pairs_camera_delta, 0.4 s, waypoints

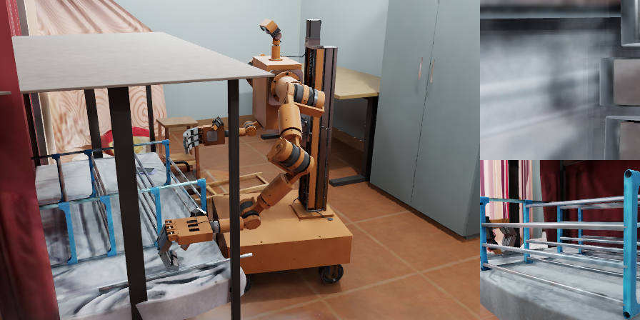R -180 -140 2566, 23 22 -95, 56 -83 -6, 114, tips -130 -31 147, -226 -161 109, -204 -194 105, -175 -219 94. L -228 348 1745, 3 83 56, -48 50 -72, 35, tips -135 61 127, -130 103 125, -106 129 125, -85 155 106. Base. Camera 964, 0 -94 -34

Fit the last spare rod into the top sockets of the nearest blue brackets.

R: position x=-1 y=+1 z=+0 rotation rx=-0.1 ry=+0.0 rz=+0.0 grip=-1 thumb thumb_x=-1 thumb_y=-1 thumb_z=+0 index index_x=+1 index_y=+0 index_z=+0 middle middle_x=+0 middle_y=+0 middle_z=+0 ring ring_x=+1 ring_y=+0 ring_z=+0 | L: position x=+20 y=-3 z=+9 rotation rx=+0.3 ry=+0.2 rz=-0.8 grip=-1 thumb thumb_x=+0 thumb_y=+0 thumb_z=+0 index index_x=+0 index_y=+0 index_z=+0 middle middle_x=+0 middle_y=+0 middle_z=+0 ring ring_x=+0 ring_y=+0 ring_z=+0 | base forward=+0 left=+0 turn_left=+0.0
